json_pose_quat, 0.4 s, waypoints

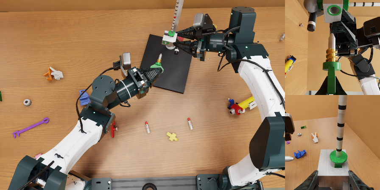R 430 -81 283, 28 93 -23, 96 -28 2, 35. L 327 -17 273, 48 -88 -2, -1 -3 100, 6. Camera 34 43 928, 32 -1 -95, -3 -100 0
{"right": {"position": [0.430, -0.081, 0.283], "rotation": [0.366, -0.625, -0.476, -0.499], "gripper": 0.035}, "left": {"position": [0.327, -0.017, 0.273], "rotation": [0.676, 0.693, 0.172, 0.181], "gripper": 0.006}}

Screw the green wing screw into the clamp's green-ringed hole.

{"right": {"position": [0.431, -0.081, 0.286], "rotation": [0.362, -0.624, -0.480, -0.500], "gripper": 0.000}, "left": {"position": [0.345, -0.026, 0.276], "rotation": [0.674, 0.694, 0.168, 0.191], "gripper": 0.000}}
